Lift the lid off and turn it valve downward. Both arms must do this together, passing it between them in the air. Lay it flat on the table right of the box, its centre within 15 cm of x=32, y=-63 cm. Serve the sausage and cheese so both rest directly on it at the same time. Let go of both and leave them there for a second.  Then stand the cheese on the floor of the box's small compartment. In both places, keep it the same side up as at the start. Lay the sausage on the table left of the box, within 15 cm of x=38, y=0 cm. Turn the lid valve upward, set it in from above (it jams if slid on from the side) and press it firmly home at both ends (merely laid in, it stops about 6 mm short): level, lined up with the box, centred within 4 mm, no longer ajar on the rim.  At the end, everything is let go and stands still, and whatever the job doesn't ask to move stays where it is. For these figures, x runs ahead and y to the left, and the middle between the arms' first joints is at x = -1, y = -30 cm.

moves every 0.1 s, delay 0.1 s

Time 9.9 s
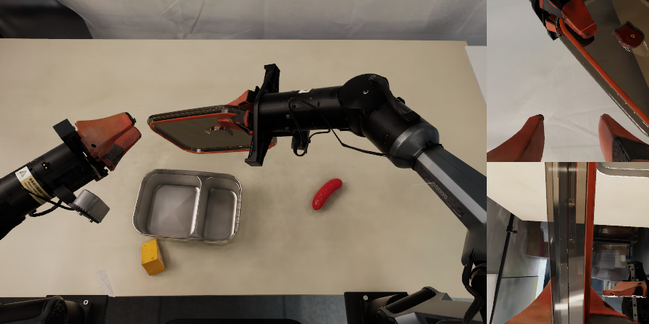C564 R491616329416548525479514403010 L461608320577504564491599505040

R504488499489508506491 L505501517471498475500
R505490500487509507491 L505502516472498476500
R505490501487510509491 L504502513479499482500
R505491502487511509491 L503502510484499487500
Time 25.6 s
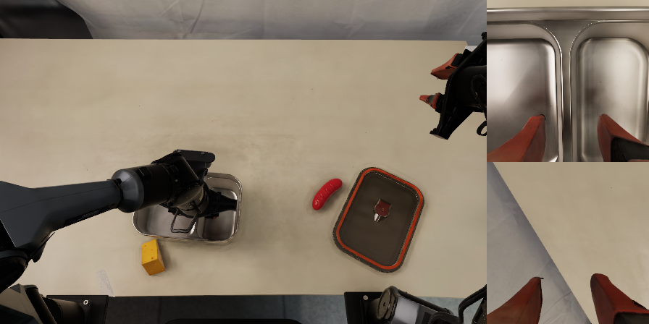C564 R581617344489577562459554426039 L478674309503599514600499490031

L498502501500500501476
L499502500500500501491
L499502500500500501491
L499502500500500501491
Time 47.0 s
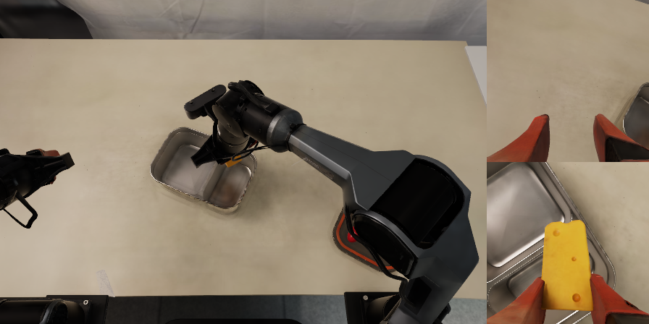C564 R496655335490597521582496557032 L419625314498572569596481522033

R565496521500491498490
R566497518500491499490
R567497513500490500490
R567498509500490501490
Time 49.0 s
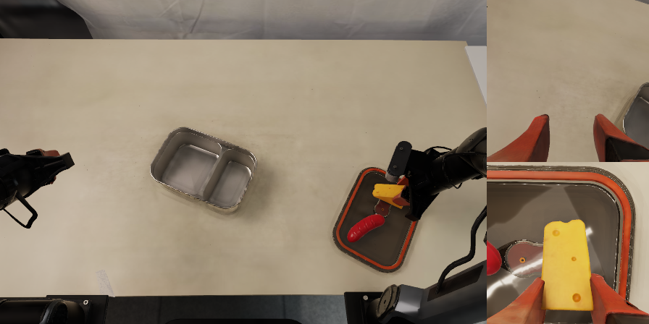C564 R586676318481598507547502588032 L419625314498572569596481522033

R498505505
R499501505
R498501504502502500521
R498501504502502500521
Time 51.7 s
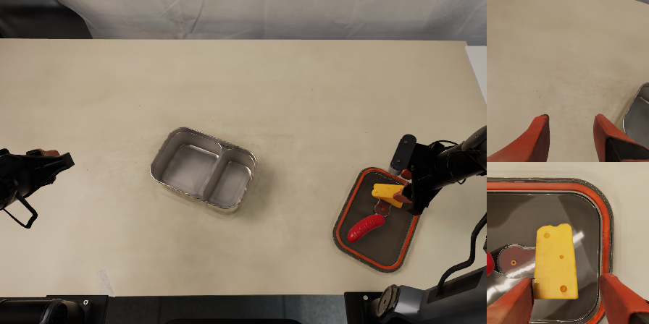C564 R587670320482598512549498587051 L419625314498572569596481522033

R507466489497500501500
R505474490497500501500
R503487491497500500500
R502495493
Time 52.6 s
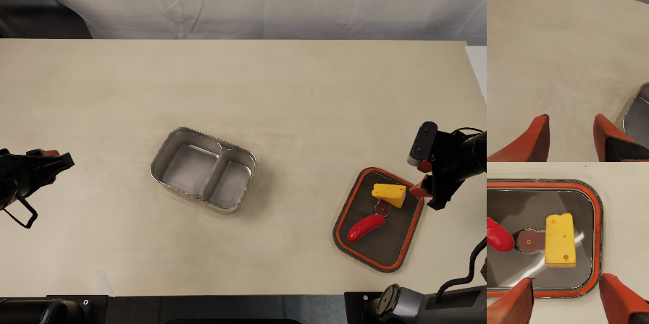C564 R589658318481598511548499588051 L419625314498572569596481522033

R501501498
hold
hold
hold
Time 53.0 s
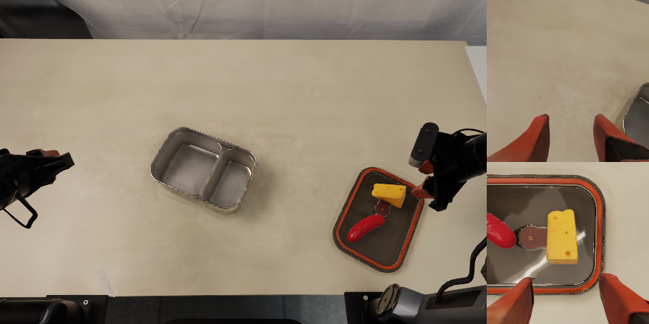C564 R589658317482598510548500588051 L419625314498572569596481522033

R498505500498500499500
R497511500497499496500
R494523502494499491500
R491534503493498487500
R492540504493499487500
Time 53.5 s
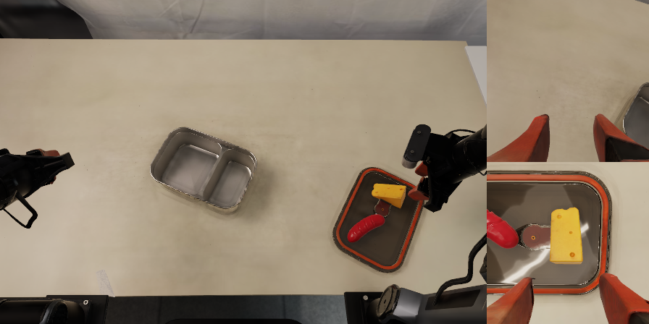C564 R588661317487599505548501588051 L419625314498572569596481522033

R493541504495499489500
R496536504497499493500
R498532503499499496500
R499524502
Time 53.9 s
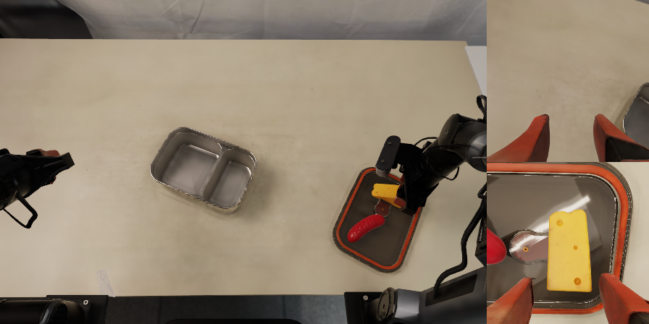C564 R586674317499600499547502588051 L419625314498572569596481522033

R498519501
R498512501
R498508501
R498506501500499499460
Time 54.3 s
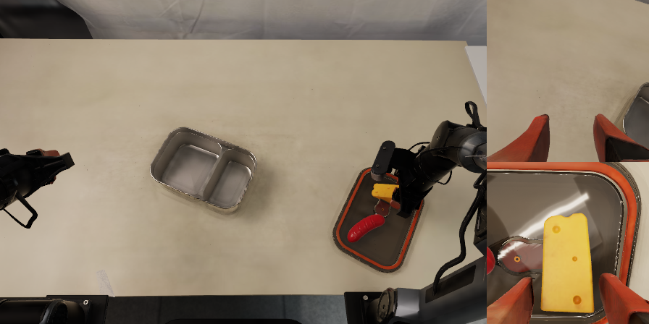C564 R586677318499600499548501588051 L419625314498572569596481522033

R498506500500499500460
R498505500500499500463
R499505500500499500468
R499505500500499500469
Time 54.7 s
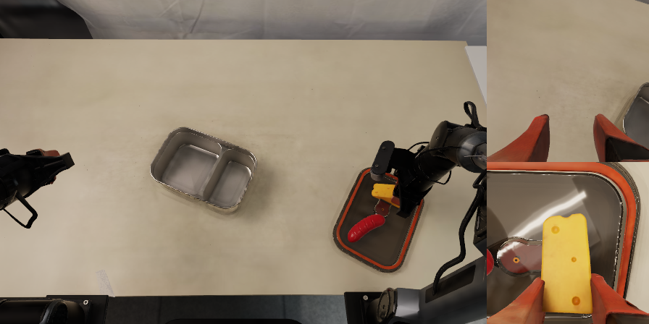C564 R586677318500600499547501588032 L419625314498572569596481522033

R499504500500499500469
R499504500
R499504500
R499504500
R499504500
R499504500
R499504500
R499504500
R499504500
R499498500
R499492500
R497477503501498500490
R495463507501496500490
R487454521505489498490
R478452532507482497490
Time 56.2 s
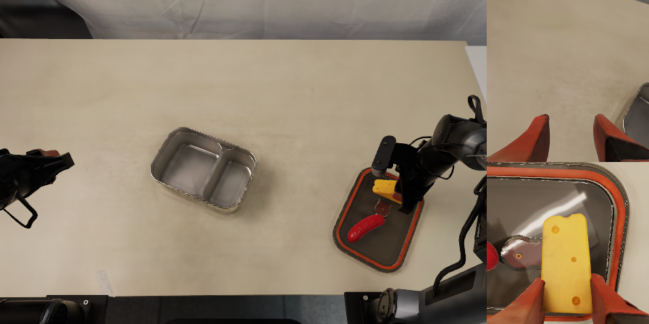C564 R585672320500600500545499589032 L419625314498572569596481522033

R464456542509474497490
R454460546510469497490
R442468541508465498490
R433475535506463498490
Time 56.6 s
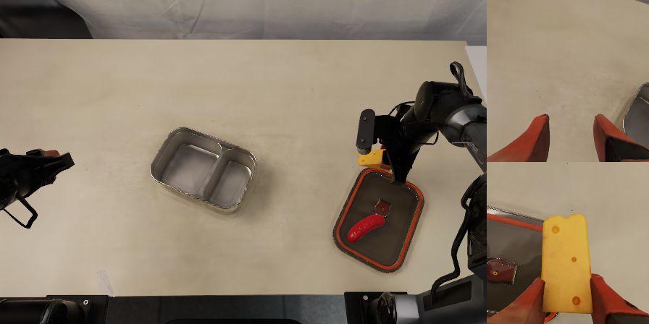C564 R573659334502599511518489598032 L419625314498572569596481522033

R426484526503463498490
R423488519501463498490
R422489511501464498490
R421489505501464498490
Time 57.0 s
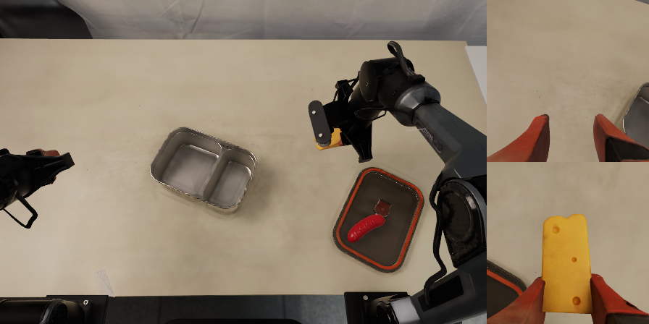C564 R545654344498599517471484594032 L419625314498572569596481522033

R421490498501465499490
R421491492501466499490
R423496483500466498490
R424500476499467498490
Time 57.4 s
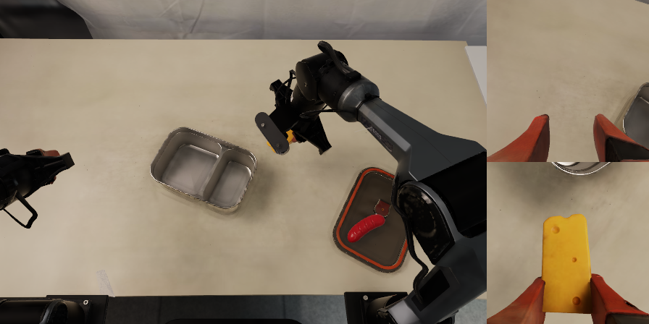C564 R522653343493598517440483578032 L419625314498572569596481522033

R432507468496468497490
R438512463495470496490
R454511466495476496490
R468508473496483497490
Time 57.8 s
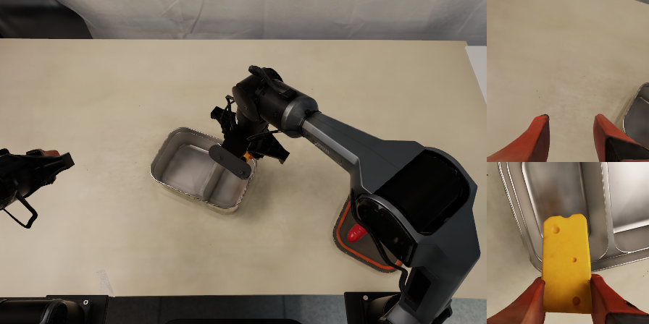C564 R499657333493599511416488552032 L419625314498572569596481522033

R484501485497491499490
R493497493498496500490
R497495497
R498495497
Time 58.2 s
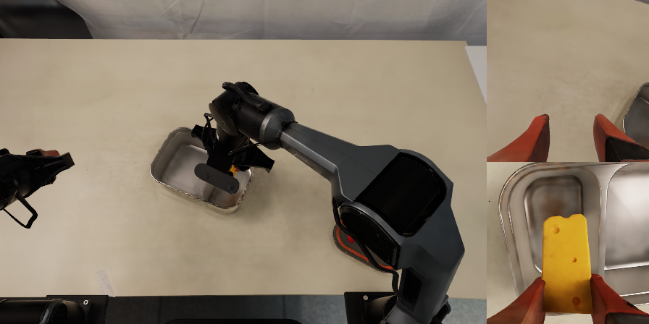C564 R494660328494599509410491543032 L419625314498572569596481522033

R499495497
R499495497
R499495498
R499496499
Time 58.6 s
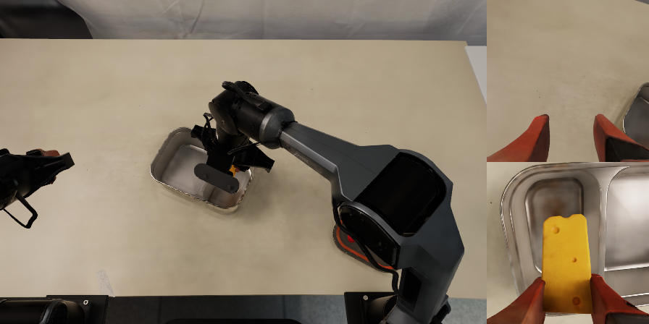C564 R494659328494600508410491543032 L419625314498572569596481522033

R499497499
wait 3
R500502501
R500506501500499499490
R500515501498498498490
R500524502497497497490
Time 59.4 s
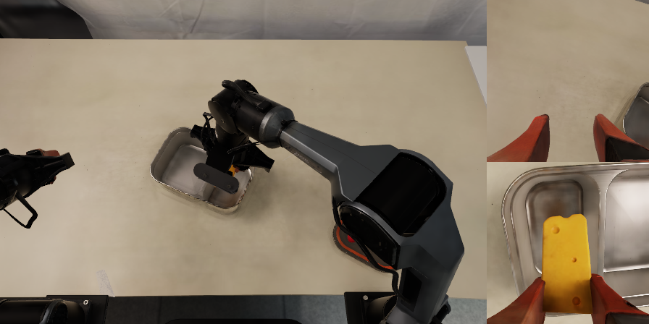C564 R494659328494600507410491542032 L419625314498572569596481522033

R500532502496497496490
R500534503496498496490
R499532503497499497490
R498529504498500498490
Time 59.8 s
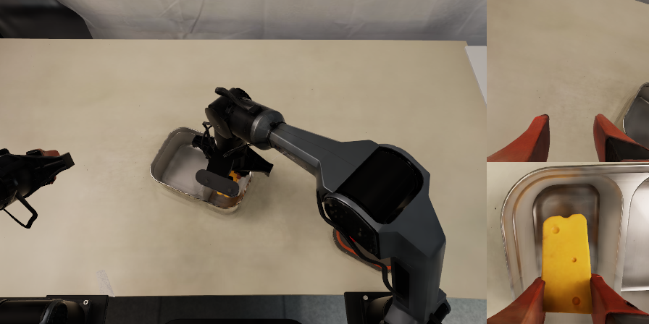C564 R495669327500600500408500540032 L419625314498572569596481522033

R497524504
R497521503
R498516503
R499513502
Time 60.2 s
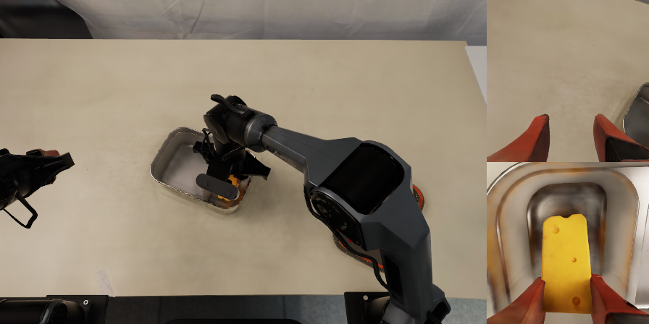C564 R494674328500600500408501540032 L419625314498572569596481522033

R500511500
R500509500
R500508500500500499514
R500507499500500499511
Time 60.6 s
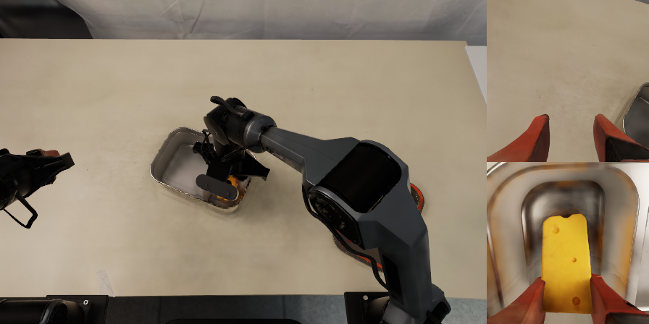C564 R494675328500600500408500540032 L419625314498572569596481522033

R501507500500500499509
R501506501
R501505500
R501504500
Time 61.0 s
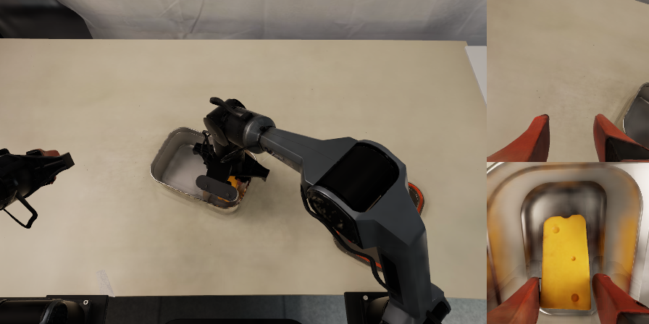C564 R494676328500600500408500540041 L419625314498572569596481522033

R501502500
hold
hold
hold
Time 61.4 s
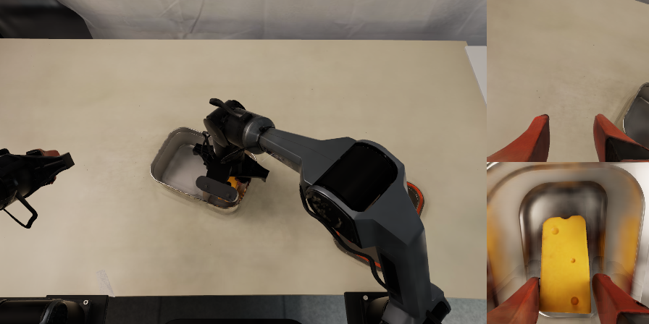C564 R494677328500600500408501540041 L419625314498572569596481522033

R501496500
R501491500501500501500
R500479500502500502500 L506497506499503500517
R500468501503500503500 L512495512499506501517
R501455502505501504500 L530488526499512502508
R503449502505501505500 L546485537498518503500
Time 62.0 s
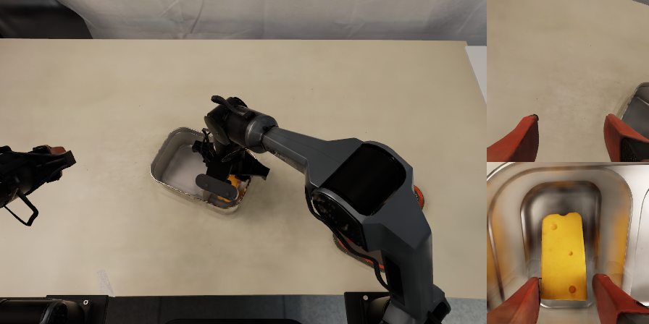C564 R494672328498600502408498540041 L421624316501572569597482518049

R514447510506508506500 L559485543498521503500
R525448518507515507500 L566487543498522503500
R543453528508525508500 L572493538498521503500
R556459532507532508500 L575498533498521504500
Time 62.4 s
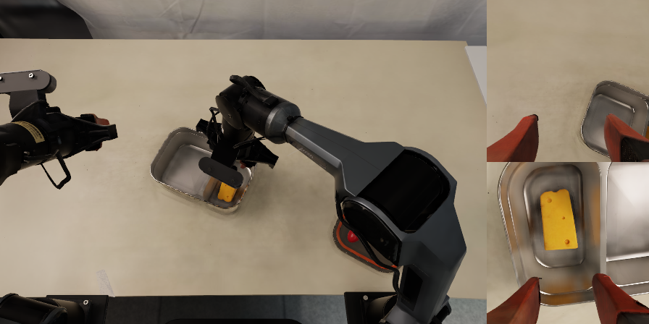C564 R497657332492599510413488548041 L440621328514575564599485495049

R566464532507536509500 L577503526499520504500
R569465531508537509500 L579505521499519504500
R570465526510537509500 L580509514500518503500
R570465523511538510500 L580511508500518503500
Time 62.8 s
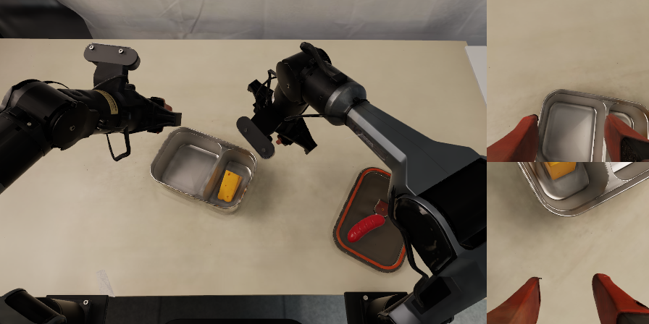C564 R518647341490597520440478577041 L466623337525578557596489473049

R572465517512538510500 L580515501500518503500
R573465513512538510500 L580516497500517503500
R574466506512538509500 L579519490500517503500
R575466501513539509500 L578521485500516503500
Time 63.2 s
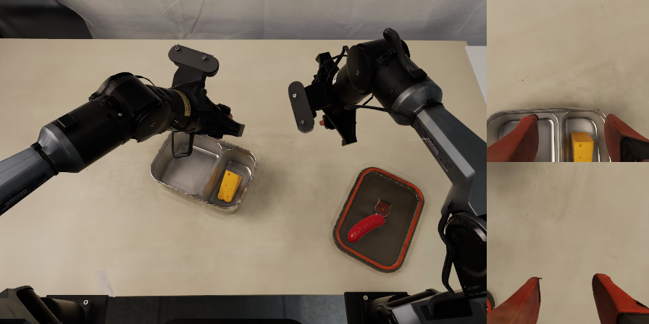C564 R545636347493593536485463592041 L495630336534581549587492452049

R575467494514539509500 L576523479501516503500
R575468489515539509500 L574525475501516503500
R573468483515539509500 L571526470501516502500
R572469478516540509500 L569528467501515502500
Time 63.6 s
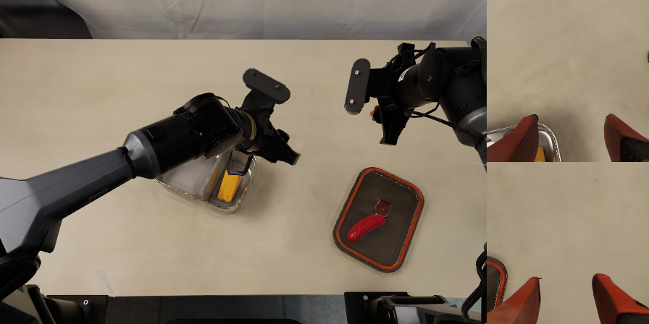C564 R566628345502588548524453585041 L516637330539582542578495438049

R567471473517539509500 L566529462501515502500
R563472470517537508500 L563530458501515502500
R548477475514529505500 L559531454501514502500
R534481481511521503500 L557532451501514502500
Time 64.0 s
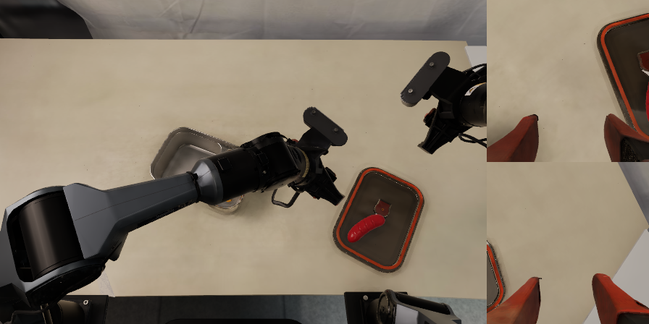C564 R588621336517581557560446559041 L537648317543584535567497425049

R519487490507512502500 L551532449501513501500
R510491495505506500500 L547532449501513501500
R505492498504503499500 L535525459501510501500
R503493499503502499500 L526518469501508500500
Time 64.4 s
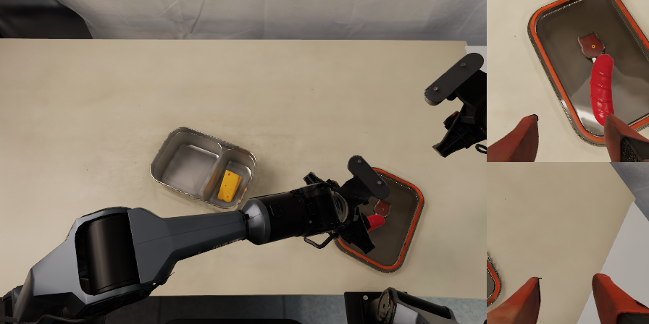C564 R593619333522578558569445547041 L553660301545585528554499416049

R503492500503501499500 L515508483501504500500
R503492500503501499500 L509501493
R502493500 L505498498
R502495501 L503498500
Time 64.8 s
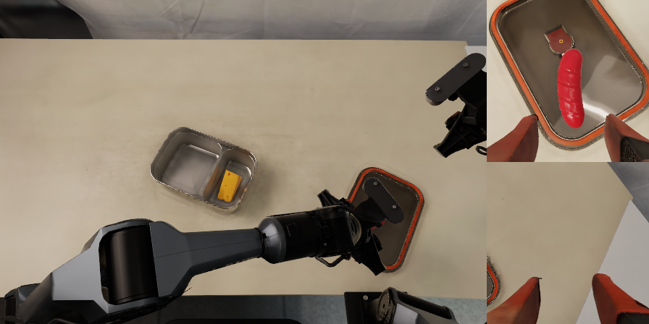C564 R594618332523577559569444546041 L557664295546585526550499413049

R501497501 L502499500
R501498501 L502499500
hold
hold
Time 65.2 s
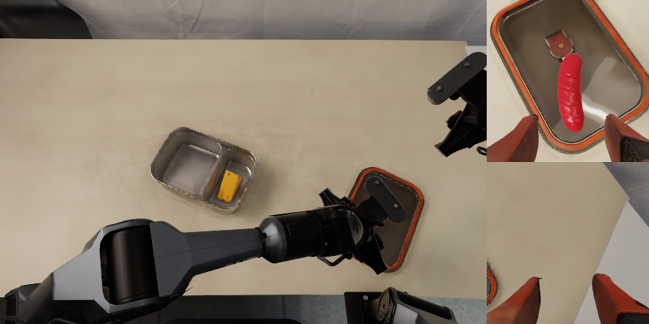C564 R594618332524577560569444545041 L558663295547584527550499414049

L499502498
L499501498
hold
hold
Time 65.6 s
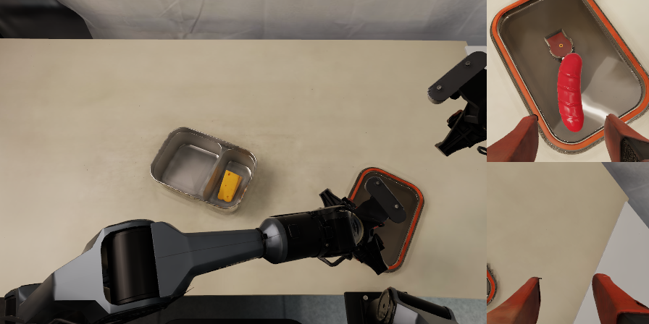C564 R594617332524576560569443545041 L558663295546585527550500414049

hold
hold
L503504502
L505508503
L510518507500499499500
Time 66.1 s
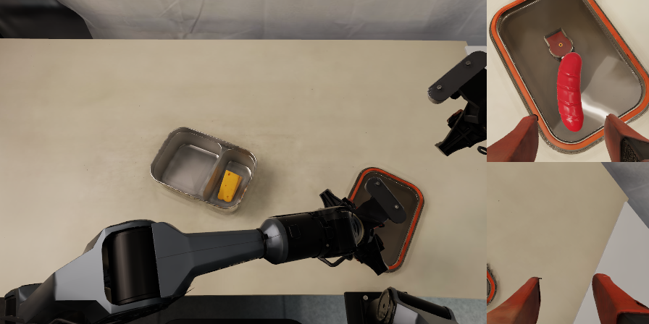C564 R594617333524576560569443545041 L558664295546585527550500414049

L514525510
L518528513
L520527514501499498500
L518521513
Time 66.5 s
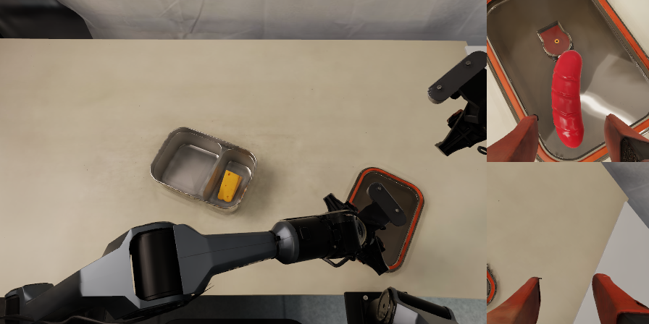C564 R594617333524576560569443545041 L562673296545586526551500414049

L515517513
L511511512
L508507511
L504502508
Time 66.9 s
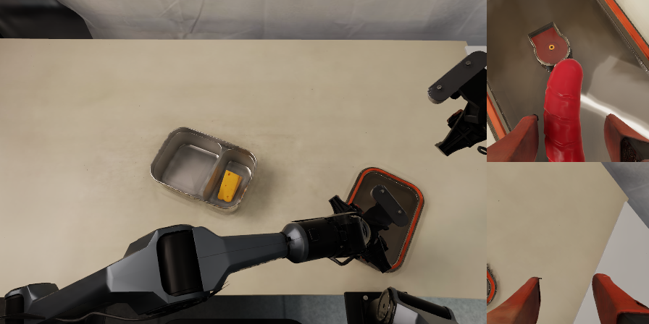C564 R594617333524576560569443545041 L566680298545585527551500414049

L502499507
L501498506500499499460
L501497506500499499460
L500498506500499499465
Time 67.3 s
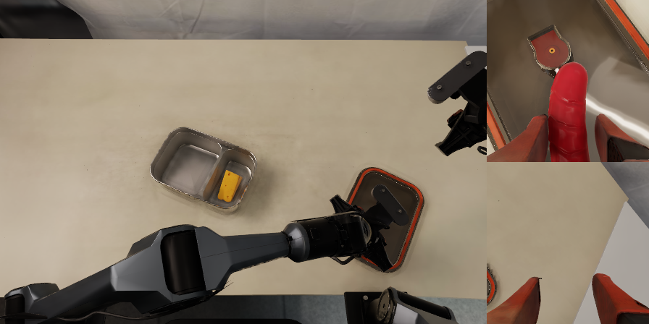C564 R594617333524576560569443545041 L567680299546585527551500414031

L500499505500500499474
L500499504500500499475
L500499503500500499475
hold
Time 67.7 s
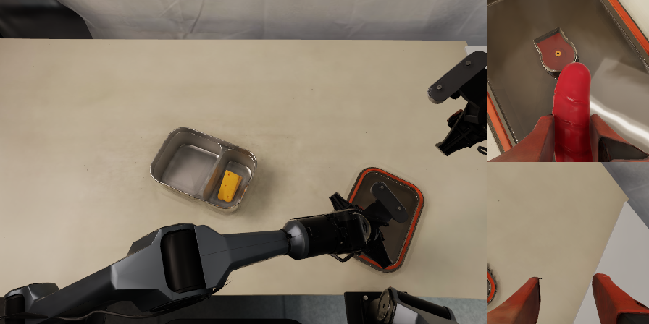C564 R594617333524576560569443545041 L567680300546585528552500414025

hold
hold
hold
hold
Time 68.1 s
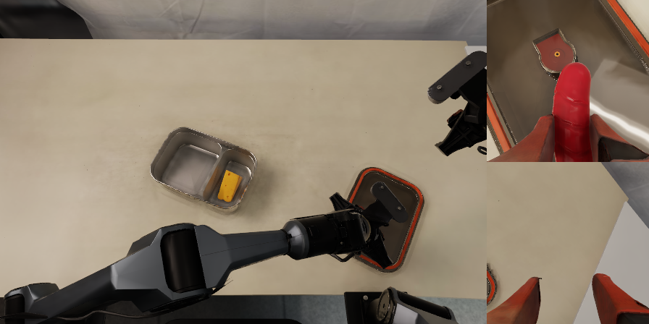C564 R594617333524576560569443545041 L567680300546584528552500414025

hold
hold
L498493500
L497487499
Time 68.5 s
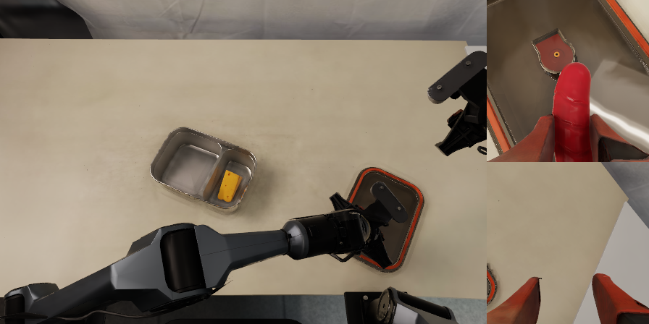C564 R594617333524576560569443545041 L567680300546584527551500414025

R501508497499503503500 L492474501500499500490
R502515494497507507500 L488463501500498500490
R503533486493516514500 L480462516500492500490
R504549479490523520500 L473465532500487500490
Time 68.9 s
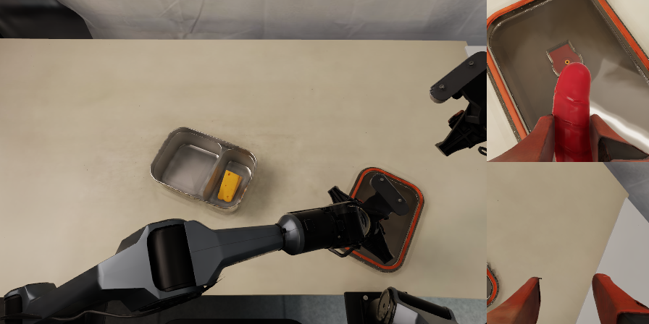C564 R595618332524577559573446541041 L565672302547583529553499415025

R502563470486529525500 L464473549500482499490
R501567464484532526500 L457479561500479499490
R497565459483534526500 L451483564500477499490
R494561457483536525500 L450484562501477498490
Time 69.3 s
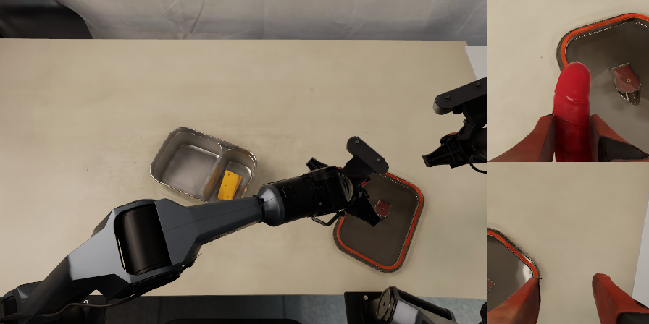C564 R597635323521589542593469520041 L553663318542583537568498427025

R490558454482537523500 L446487557501477499490
R487555452482538522500 L444490554501477499490
R484549452482537520500 L440494550500477499490
R483544452482535518500 L437497547500477499490
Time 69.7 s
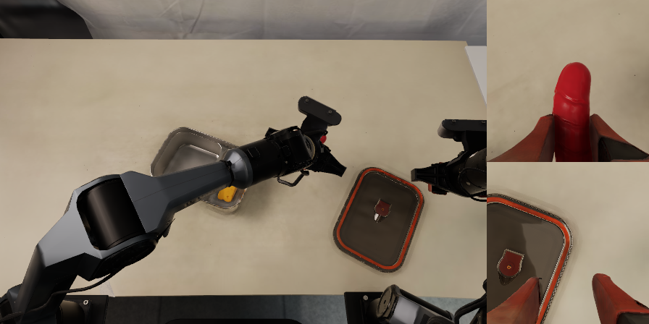C564 R596652310512597519598491482041 L534659338531582548585498448025

R483533461485528514500 L433498542500477499490
R485525468487521511500 L431498540501477499490
R488515480491512508500 L430497535501477499490
R490509486494506506500 L428497532501477499490
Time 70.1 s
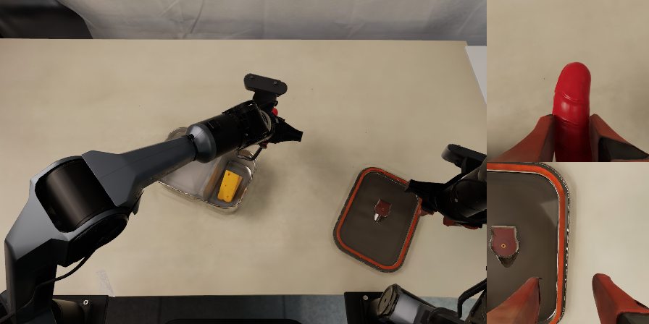C564 R593662300504600503588498453041 L507659354515583554597497476025

R491506490496502504500 L426498526501477499490
R492505491496501504500 L424498523501476499490
R492505492496501504500 L423499517501476499490
R492504493496500504500 L422500513501476499490
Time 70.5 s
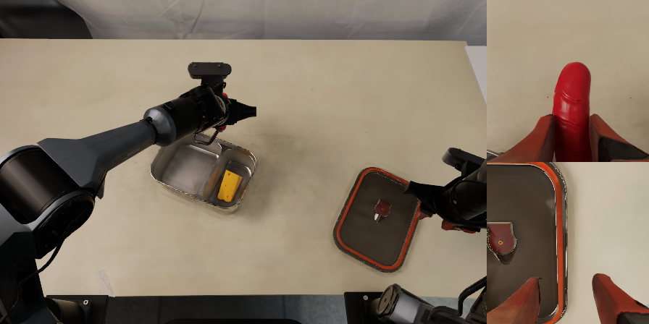C564 R593662299503600502588499452041 L484659362502583556600497500025

R493504494497500503500 L422501507502477499490
R495503496 L422502503502477499490
R497502498 L422506496501477499490
L423511491499477500490
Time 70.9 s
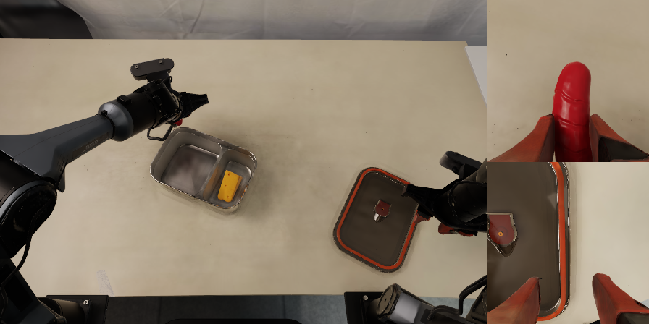C564 R591663297500600500587500451041 L457660364488582556596496528025

L426517483497478501490
L428522477496478502490
L436525475496481502490
L443527475497482502490
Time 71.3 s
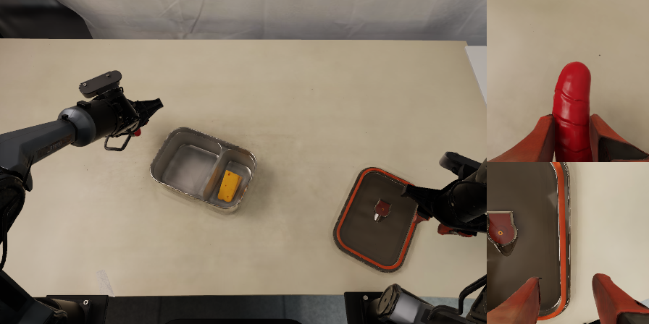C564 R591663297500600500587500451041 L431666357473584547585498552025

L461530485498488501490
L475533494499493501490
L488532501
L494530502
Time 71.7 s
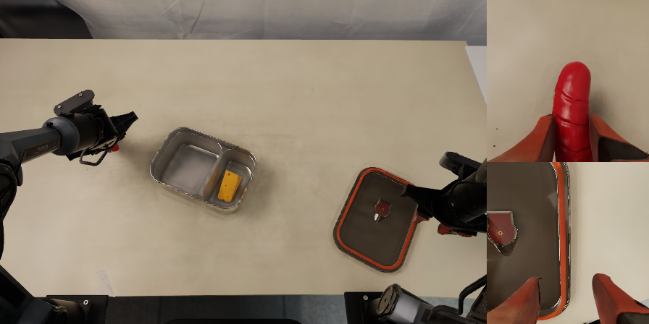C564 R591663297500600500587500451041 L418676353467585541577499563025

L497521502
L498514501
L499509499
L499506498
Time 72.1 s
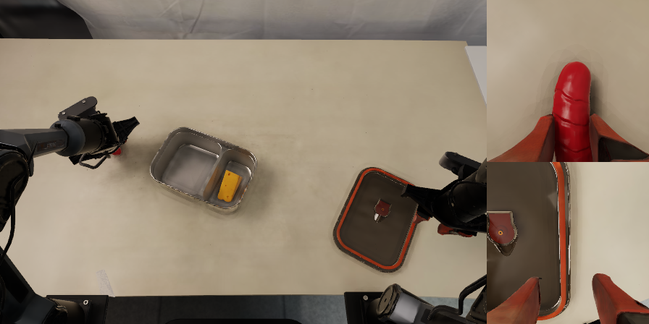C564 R591663297500600500587500451041 L417680354468585542578498563025

L499505498499500501521
L499505498499500501521
L499505498499500502517
L499505498
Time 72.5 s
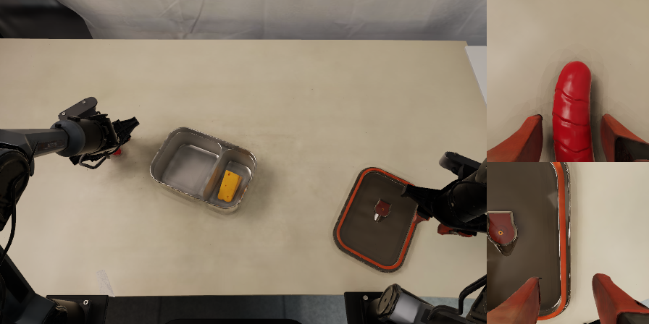C564 R591663297500600500587500451041 L417681354468585542578498563044

L500503498
L499501498
hold
hold
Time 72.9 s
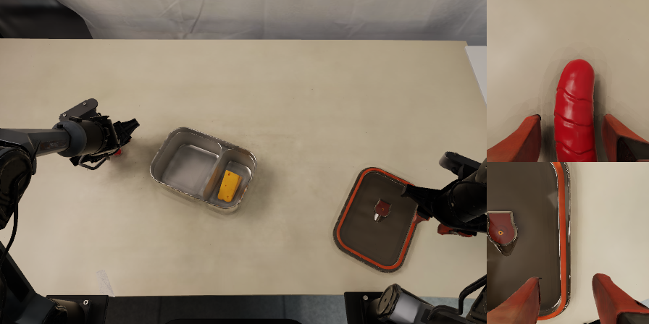C564 R591663297500600500587500451041 L417682353467585542577499563045

hold
hold
hold
hold
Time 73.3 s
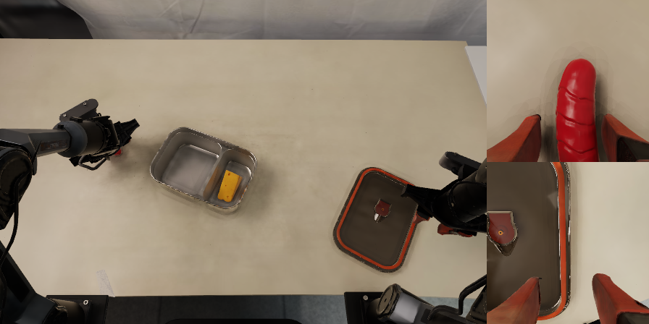C564 R591663297500600500587500451041 L417682353466585541577500563045

hold
R501504500
R501509501
R501519502
R503527505
R503532506
